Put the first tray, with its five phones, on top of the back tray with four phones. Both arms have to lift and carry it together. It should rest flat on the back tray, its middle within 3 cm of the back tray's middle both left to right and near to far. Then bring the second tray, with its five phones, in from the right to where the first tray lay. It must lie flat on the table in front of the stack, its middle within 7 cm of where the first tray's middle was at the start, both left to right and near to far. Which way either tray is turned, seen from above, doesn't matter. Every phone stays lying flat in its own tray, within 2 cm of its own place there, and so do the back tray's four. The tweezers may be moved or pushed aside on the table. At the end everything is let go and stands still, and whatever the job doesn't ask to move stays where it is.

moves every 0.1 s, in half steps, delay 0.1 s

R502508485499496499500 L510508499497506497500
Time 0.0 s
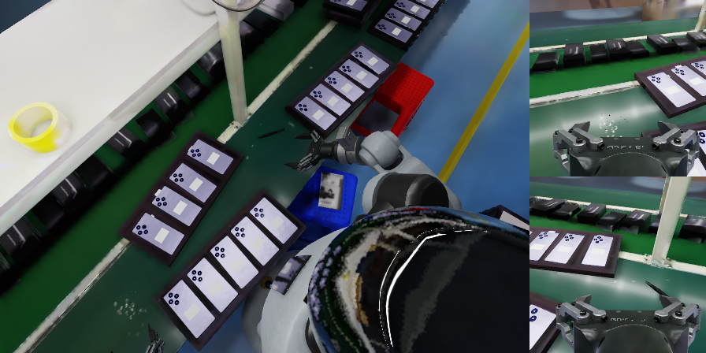C567 R521704364425557532538498592102e632663267 L415703230450554568581499559102e531655134

R501514469496490496500 L521518500496512496500
R504526448493484493500e532454511 L533530497493520493500
R503530435493482493500e539444516 L540536496492524491500e458448454
R504530439493484493500 L533532494492522494500e457448456
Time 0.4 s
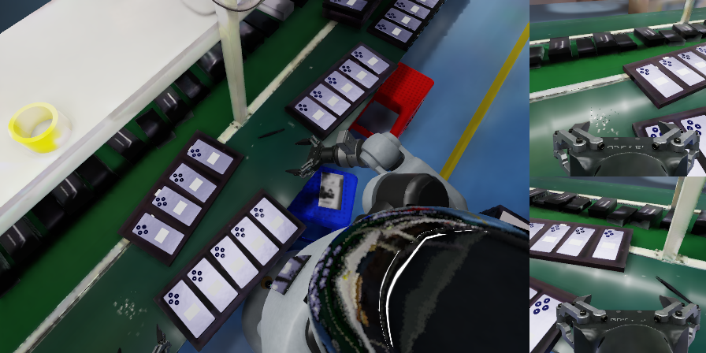C567 R521707357424560525531499595102e635659268 L420707230460557572586498550102e528652131

R504530439493482493500 L534534493490520492500
R504532434492480491500 L540536496492522491500
R504530436490482492500 L537532496493522493500
R503528438492482494500 L536532494492522491500e453466475
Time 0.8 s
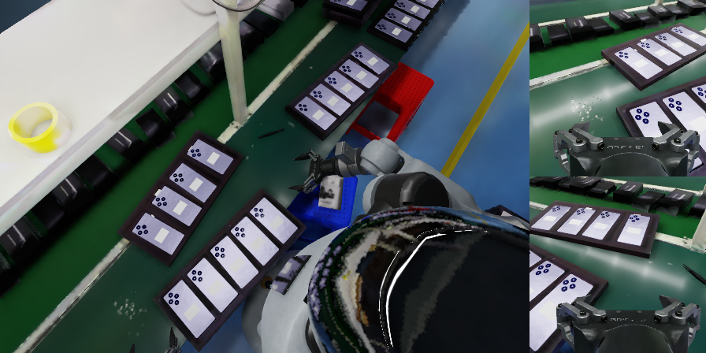C567 R522714343426566511517503598102e641651271 L428714229476563573594495535102e518644123

R504532434493480493500e523460528 L540534496492524491500e444466475
R506530438492482491500e521462532 L537532496493522493500
R507530437492482491500 L537534493492522491500
R506532432492482491500 L540536496492524491500
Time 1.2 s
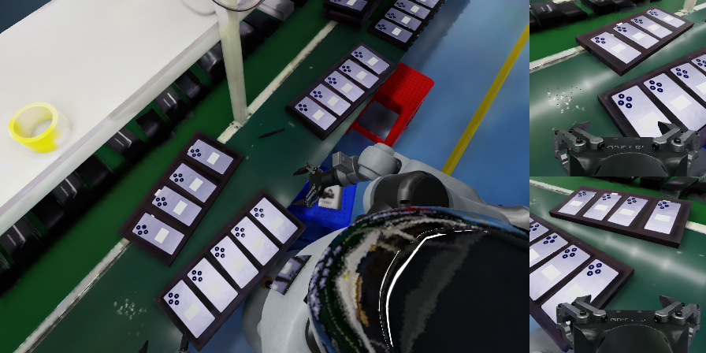C567 R522719333428570500507507600102e644646275 L435719229490568573597492522102e510639120

R503528435492482494500 L536532497493522493500
R502524443492484494500 L533530494493518493500
R505522452495486494500 L529526496493516493500
R505520458495488494500e508484533 L526522495495516494500
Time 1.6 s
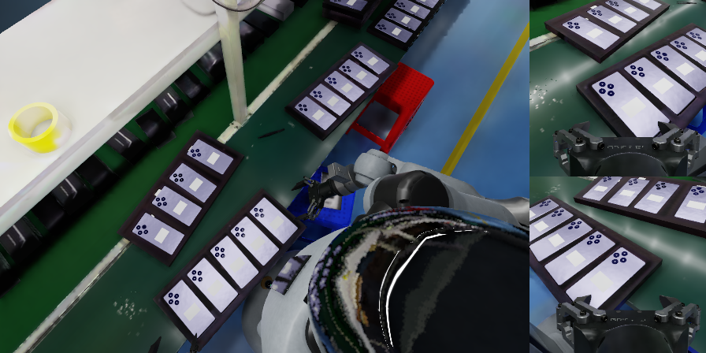C567 R523724321432573489496511599102e645643280 L442725228504571570599487508102e501637118

R503516465496490496500e507486531 L520516498494512497500
R504514472497492497500 L514514498497510497500
R504510480 L511508500499506499500
R502508485497496497500 L507508499499504499500
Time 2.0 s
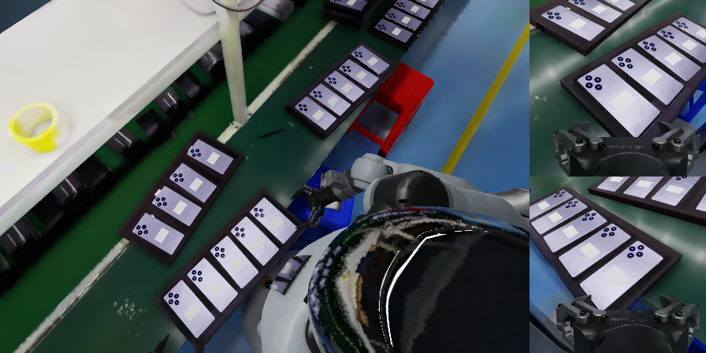C567 R523727314435574483490514598102e646641284 L446728227511573567599485500102e495636118

R502508487e502496520 L508508500499506499500
R500506489499496499500 L507508499499506499500
R501506486499496499500 L507506499499506499500
R502508487499496499500 L509506498497506497500
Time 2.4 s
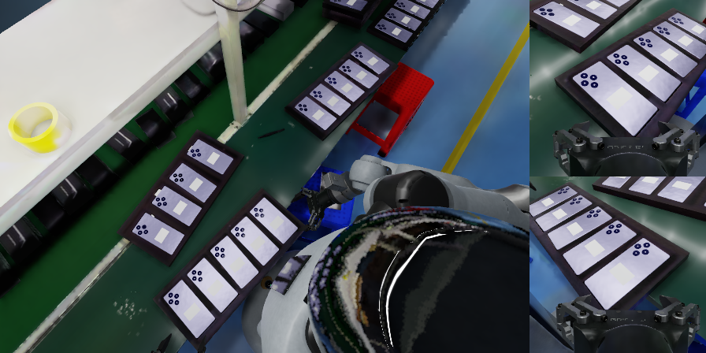C567 R523728312436574480488515598102e647640287 L448730227514574566599484497102e493635118

R502508487499496499500 L507506499
R502506490 L506506500499504499500
R500502494 L504504499
Re501496513
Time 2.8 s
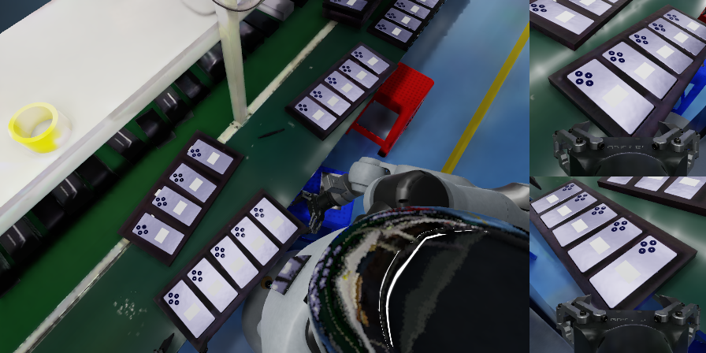C567 R524729310437575479486516598102e647640288 L449731227517574565598483494102e491635118

Re501496513
hold
hold
hold
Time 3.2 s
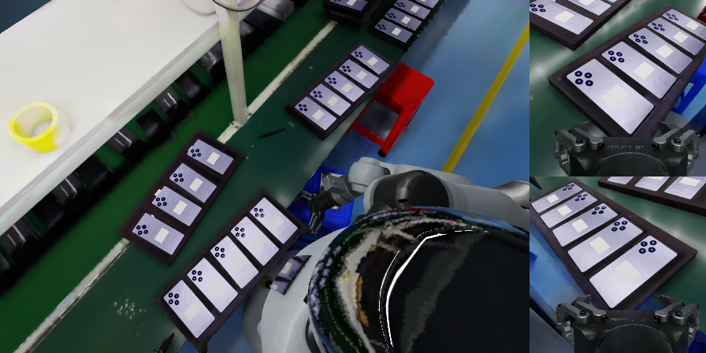C567 R524730310437575479486516598102e647640289 L449731227517574565598483494102e490636118

hold
R499518501 L499518501
R494538503 L496536504
R493538501 L496536504
R493526498 L501526504
R492514494 L504514507
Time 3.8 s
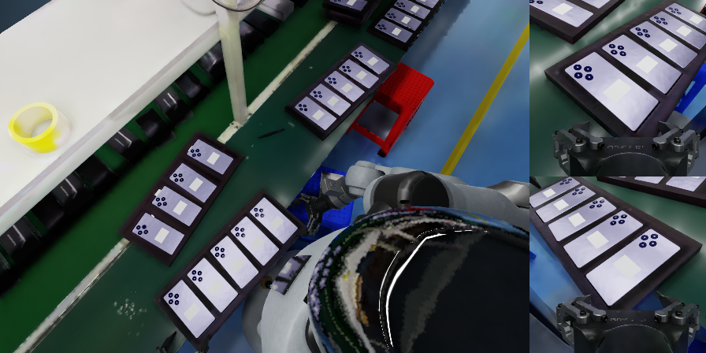C567 R523736309437575479486516598102e646643290 L450737228517574565598482494102e488637118

R492506494 L505506509
R488498490e498502513 L509496513
R485492487e498500513 L513490518
R484484479 L519486521
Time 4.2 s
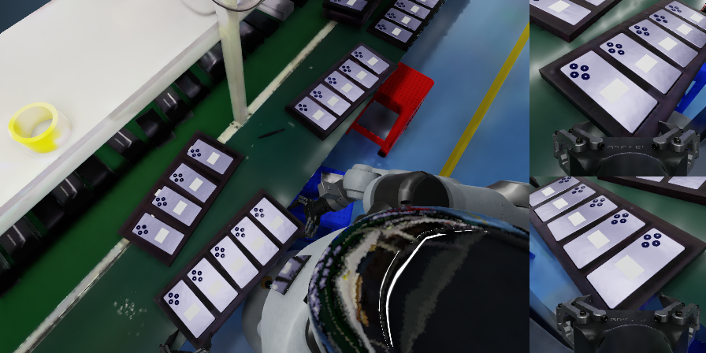C567 R521736308438575480487516598103e645644291 L451737229517575564598483494102e488638118

R480480475 L523480522
R476470471 L527472527
R472460466494496505500 L531462531506502497500
R473448465497496508500 L534452531507504499500
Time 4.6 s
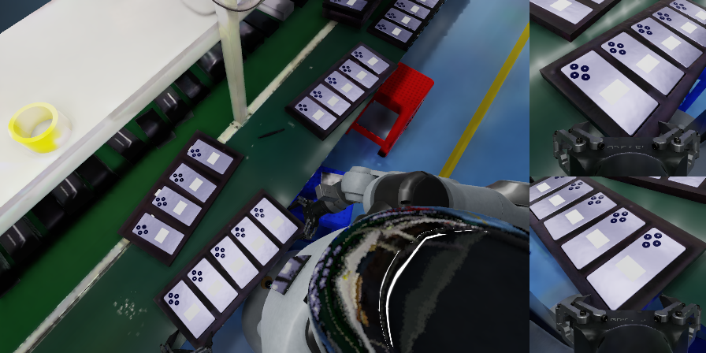C567 R521736307440578482489514598103e646643291 L451736229514577562599485498102e490637118

R472440466497496511500 L537444531510506499500
R475434466499494514500e510468496 L537438531514508501500
R476430465501494516500e512460495 L538436530517508501500
R476446465497494514500 L540450529514508498500
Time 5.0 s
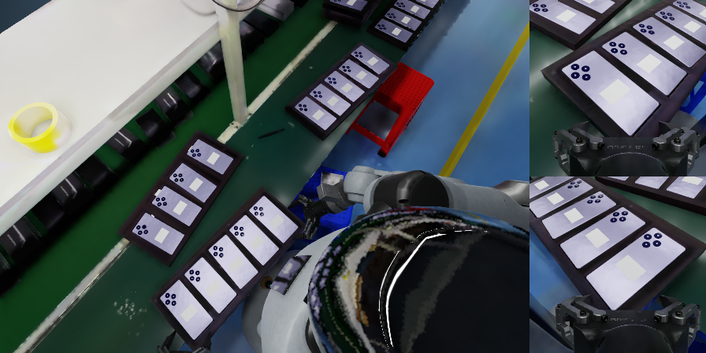C567 R521730307438577485489511599103e647640290 L450731229510576564599488498102e494635118

R476460468494494511500 L540466531510508496500
R476468468492494510500 L540474531509508495500
R476470468492494510500 L538476530510508493500
R475470466492494510500 L538476530510508493500
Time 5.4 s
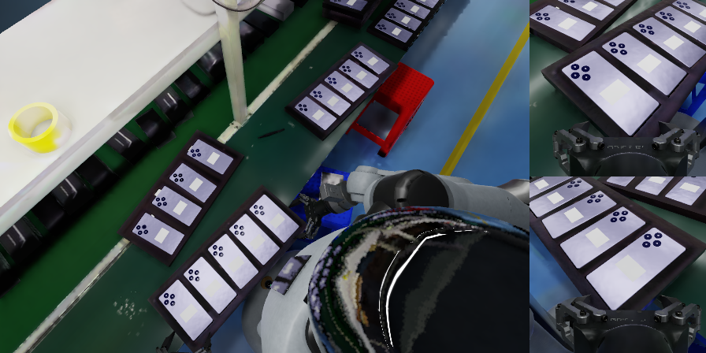C567 R521728307437577485489509599103e648637289 L450728230509576565599490498102e497634117

R475470466492494510500 L538476530510508493500
R475470466492494510500 L538476530507508493500
R475470466492494510500 L538476530507508493500
R475470466492494510500 L538476530510508493500
R475470466492494510500 L538476530510508493500
R475470466492494510500 L538476530510508493500
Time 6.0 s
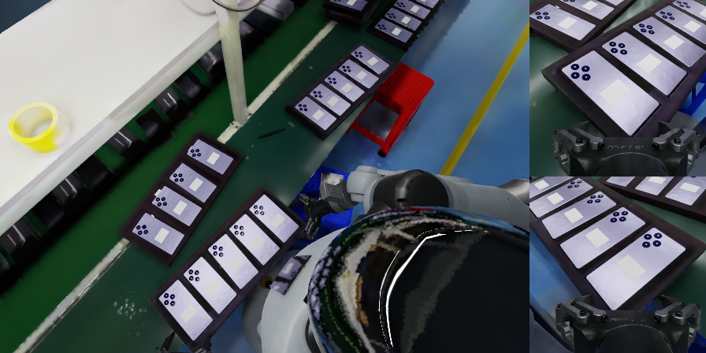C567 R521728307437577485489510599103e648637290 L451728229509576565599490498102e497634117

R476470465492494510500 L538476530510508493500
R476470465492494510500 L538476530510508493500
R466456477494492511500 L532462541510508493500
R457442488494492511500 L525448551512506495500
R440446509497490511500 L514450569511506498500
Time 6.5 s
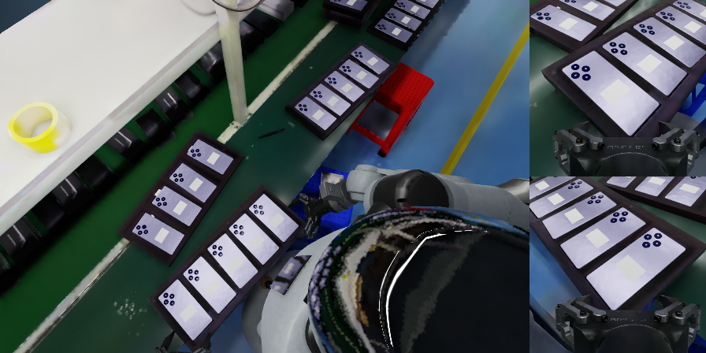C567 R519726309437576485488510599103e647639292 L449726231509576565599490499102e495635118

R431460520497490511500 L509464578511504498500
R446468503497490511500 L521472565512506495500
R450474499494490511500e483518567 L524474562510506493500e453504505
R443476503492488510500e476520587 L515478570510504493500e437506509
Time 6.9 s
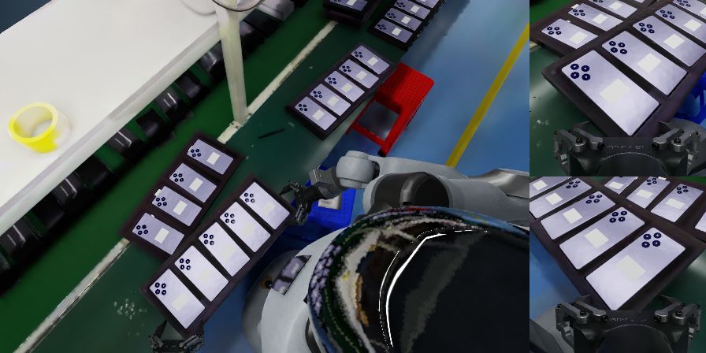C567 R512724318436575486487508599103e643646302 L444725239505575566600492502102e488639119

R442476510494488508500 L514474571512506495500
R440474509492488510500 L515476570510506493500
R439474510491486508500 L514476574510506493500
R442474505491488508500e464502588 L514474571510506493500e427498518
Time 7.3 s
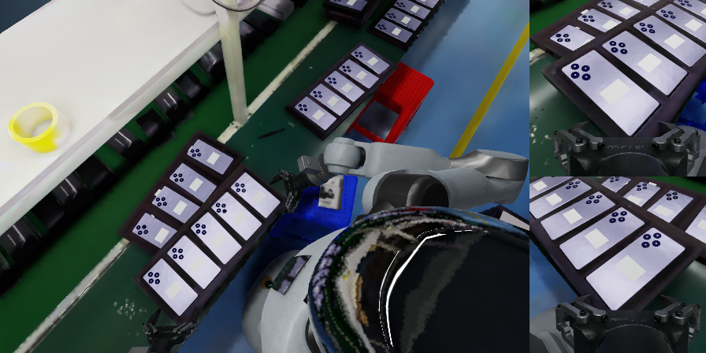C567 R503724330436575485484506598103e637650317 L437725248502575566600493504102e476641122

R442474505491488508500e463492590 L517476572510504491500e420488519
R442476507491486508500 L515476573509504492500
R443474503491486508500 L520474569509506492500
R443474503491486508500e457492569 L518474570510506493500e431490528
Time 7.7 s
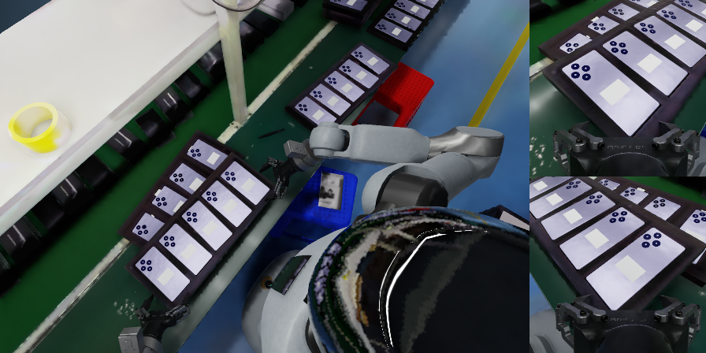C567 R495724341436575483481506598103e629650333 L431725257501575566600493507102e462641127

R439474504490486507500e452488571 L515476573512504492500e426486532
R443474500491488508500 L517472569512506492500
R443474500491488508500 L517472572512504492500
R442476502490486507500e451514542 L512472576509504492500e464534538
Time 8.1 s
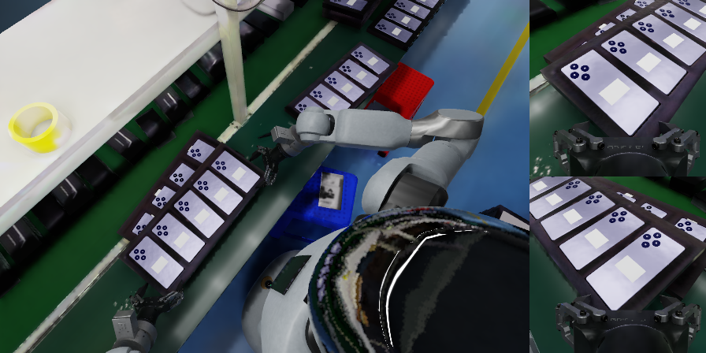C567 R488724350437576481479506597103e622650343 L427725264500575566599493508102e452641132

R441474500490488509500e454510539 L514470574512504492500e464526535
R442474499490488509500 L512470573512504492500
R439478502490486509500 L512478576510502493500
R439480502491488508500 L512476576512502495500e477538540
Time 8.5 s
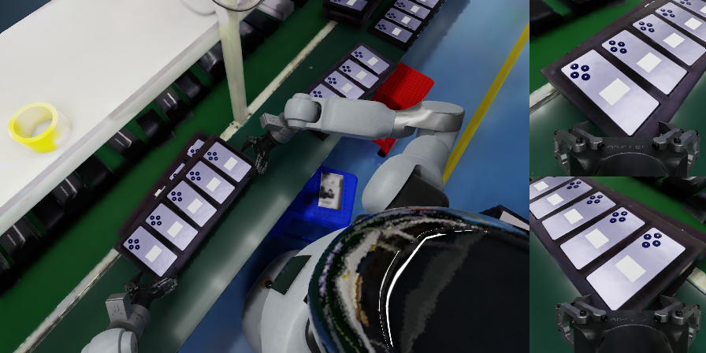C567 R479724361438576479475506597103e612653350 L420726274498575566599493511102e446649140

R438486500491488508500 L512480576512504492500e466518542
R435492500490486507500e438522527 L509486575512504492500
R447488486490488509500e455508522 L517484563512504492500
R454488477491490508500 L527486554510504493500e478504526
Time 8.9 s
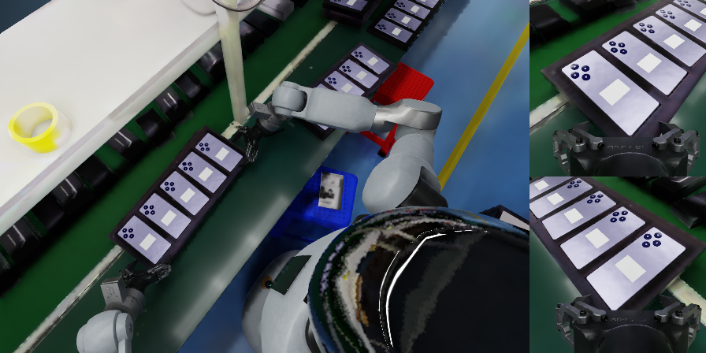C567 R472725371438576478473506596103e602657354 L415727282496574567599493513102e441653146

R457494471491488508500 L526492552507504493500e475500526
R463498471492488510500 L522494539512506495500
R476500471492490510500 L523494528513506496500
R487502474491492508500 L523496514510506493500
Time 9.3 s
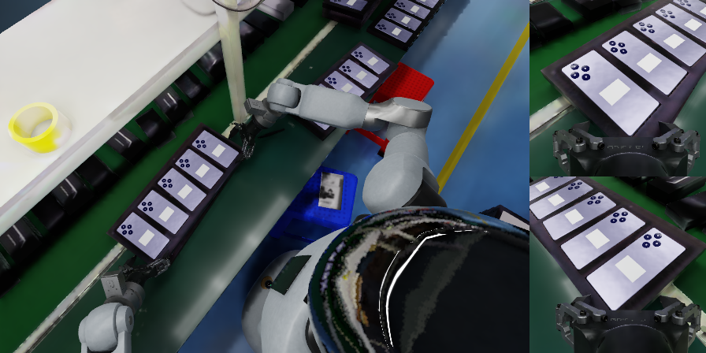C567 R470728373438575476471507596103e599658356 L413730285495574567599493514102e438652149

R491502484491494505500 L515496508507506493500e485474498
R495502494491494502500e487492512 L504496502506506492500e480468499
R494498505492496500500e484490515 L493496495502504493500
R501490510494498497500 L489490491
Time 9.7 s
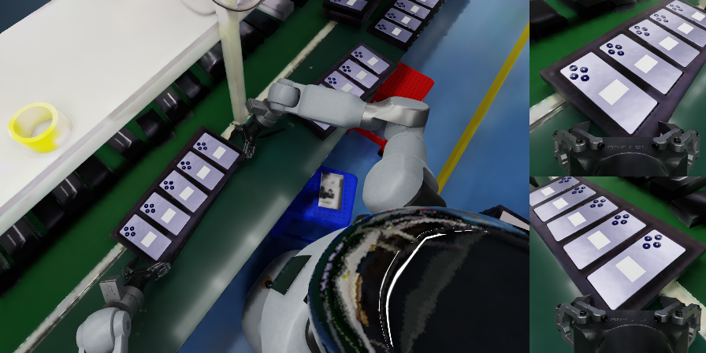C567 R470730373439573470468512594103e597657357 L414731284502572569599487511102e436648148

R504484516 L486484488499500496500
R508466520499500499500 L486466485
R510450523 L485448484499498499500e486450488
R505462517 L492462491e488460492
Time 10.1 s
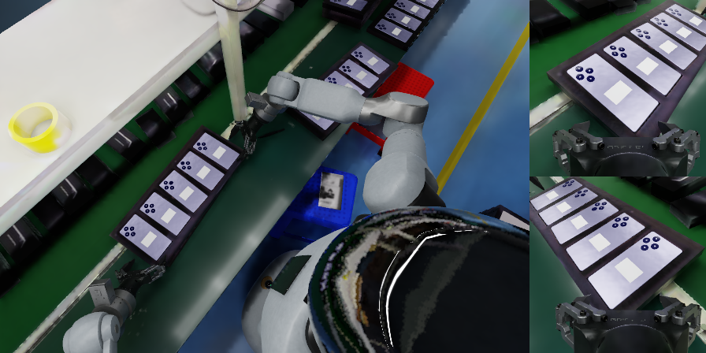C567 R471726375440573468468514594103e596656359 L412727281503573568598485511102e435645147

R500482508 L497488500
L504502502
hold
hold
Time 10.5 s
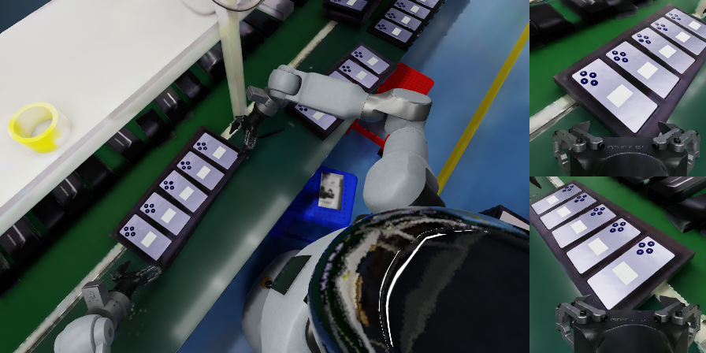C567 R471722377440573469468514594103e599653359 L411723280503573568598485511102e434640146

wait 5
R515494505501506499500 L499494493
R531488510503512500500 L496490487
R552482518506520500500 L491480476
R564482520508524500500 L490474468
R559484517508520500500 L488476473
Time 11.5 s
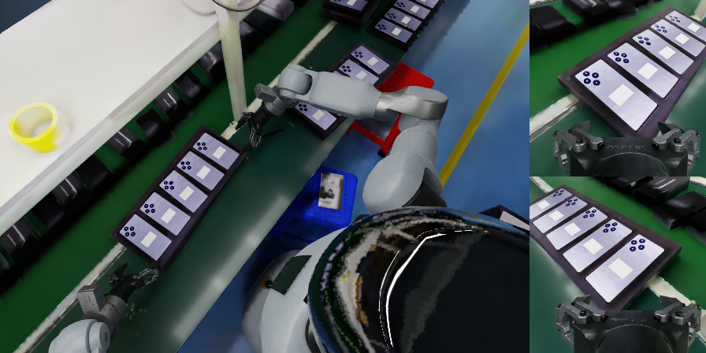C567 R480718381435573480482510598103e607645357 L410720276503573568598485512102e435635143

R556492525508520500500e556416493 L490476466
R556496538507524502500e547402495 L491472454e507432478
R558502539507522499500 L487472453
R553506541507522499500 L491476451
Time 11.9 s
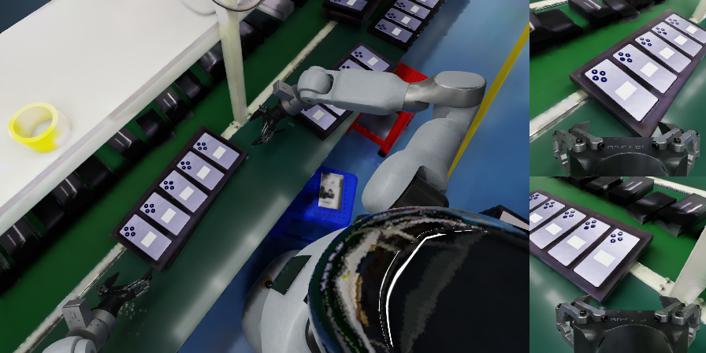C567 R490716388431573495498505600103e617628356 L407715268502573568598486512102e436624139

R553506546508524500500 L494476449
R553508546507522499500 L492482447
R555510545506522497500 L495484445
R556510549507524499500 L497486440
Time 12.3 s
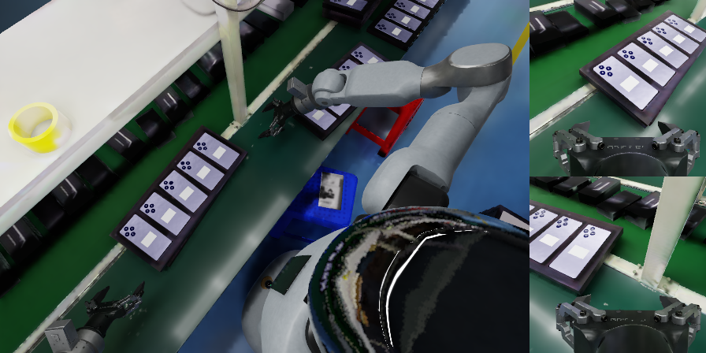C567 R497715397430571509513501599103e618612356 L405710260503573569598486512102e439613136

R555510545507522499500 L495488442
R555510545507522499500 L498488445
R555508548507526499500 L497488440
R550506546507524499500 L497490443
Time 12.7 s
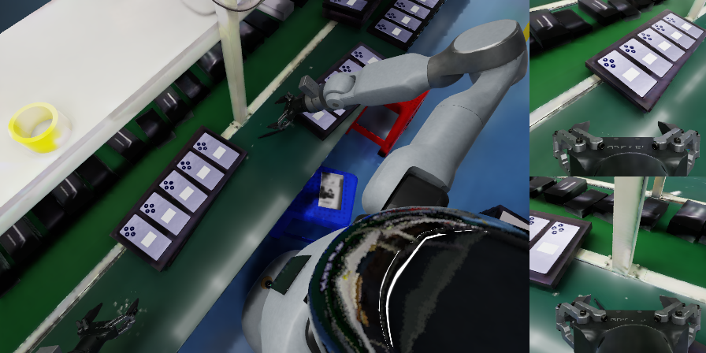C567 R509716409433570527533495594103e616600357 L404707247503573569598486511102e443599134

R548502546507522502500 L496492452
R550500552507524502500 L498490456
R549502550507524502500 L496492460
R549502553507524502500 L497494470
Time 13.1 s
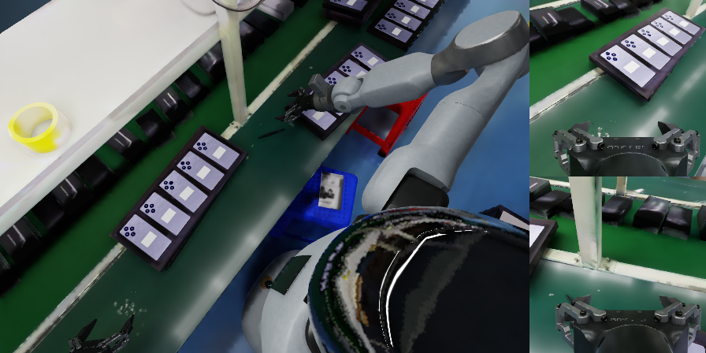C567 R517716418437567539546492588103e615596357 L404705240503573569598485511102e446591133

R553502555508526500500 L498496480
R550500552508524500500e494492503 L499496484
R547500549507524502500 L499498490
R554504553506526500500 L499498496
